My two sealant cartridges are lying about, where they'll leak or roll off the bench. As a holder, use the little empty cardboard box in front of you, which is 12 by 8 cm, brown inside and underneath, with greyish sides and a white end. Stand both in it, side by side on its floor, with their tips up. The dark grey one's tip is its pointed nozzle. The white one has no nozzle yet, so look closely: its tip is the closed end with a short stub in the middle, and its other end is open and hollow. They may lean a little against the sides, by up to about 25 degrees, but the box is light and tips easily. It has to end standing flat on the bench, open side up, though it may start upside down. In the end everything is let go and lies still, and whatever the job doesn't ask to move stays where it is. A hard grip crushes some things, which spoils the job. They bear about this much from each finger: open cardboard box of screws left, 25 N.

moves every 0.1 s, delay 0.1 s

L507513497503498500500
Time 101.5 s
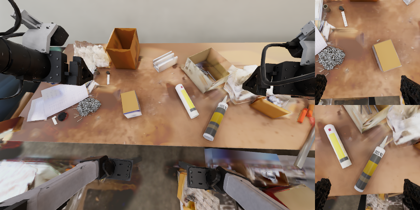C565 R575566292503589545599502489094 L440562305503587548600502491094

L513526494507495501500
L518533491511493501500
L518525495517490501500
L514518502521488501500
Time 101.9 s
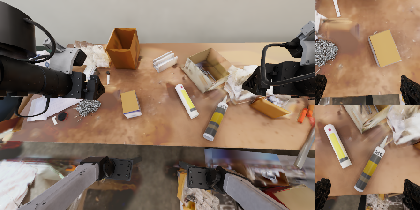C565 R575566292503589545599502489094 L446576299502588548600502491094

L513519506521486501500
L512521507520486501500
L512521506520485500500
L511520506521484500500
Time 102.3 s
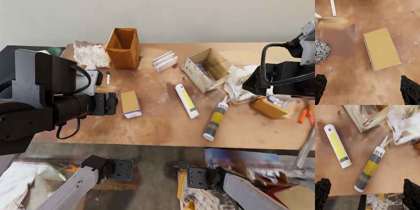C565 R575567292503589545599502489094 L453588295498582558600506496094

L511519505521483499500
L511519505522482499500
L510519505522482498500
L510519504522481497500
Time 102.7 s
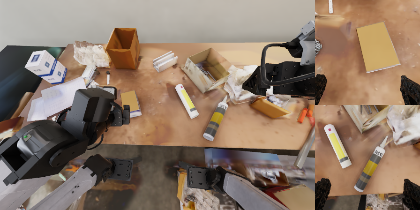C565 R575567292503589545599502489094 L459601292492574566600509502094

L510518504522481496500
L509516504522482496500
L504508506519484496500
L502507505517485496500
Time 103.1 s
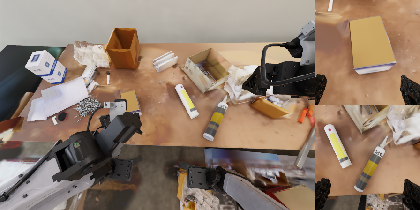C565 R575567292503589545599502489094 L464610290485566574599509512094

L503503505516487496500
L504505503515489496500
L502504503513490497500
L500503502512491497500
